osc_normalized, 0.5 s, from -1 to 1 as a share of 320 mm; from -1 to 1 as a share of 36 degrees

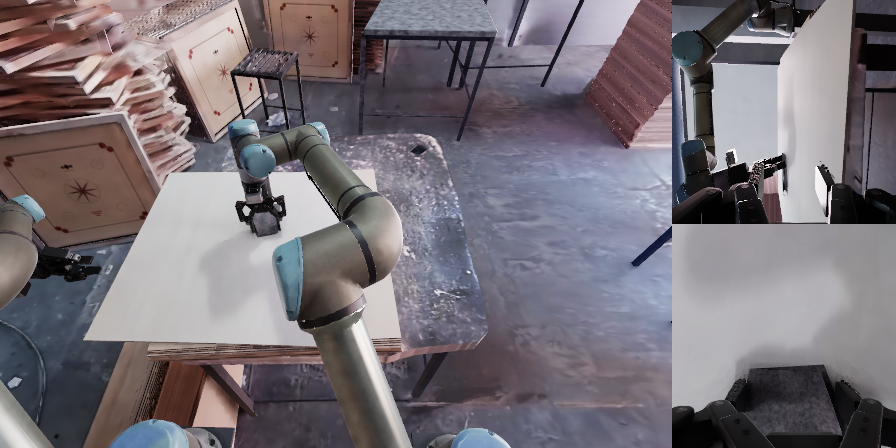R 595 192 88, -28 -6 -96, -17 99 -2, 74. L 430 630 128, 6 -99 -10, 0 10 -100, 46. Camera -60 -54 895, 64 3 -77, 3 -100 -2

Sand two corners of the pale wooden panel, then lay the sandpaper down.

[-0.065, 0.067, -0.004, -0.003, 0.005, -0.021, -0.39, 0.000, 0.000, 0.000, 0.000, 0.000, 0.000, -0.05]
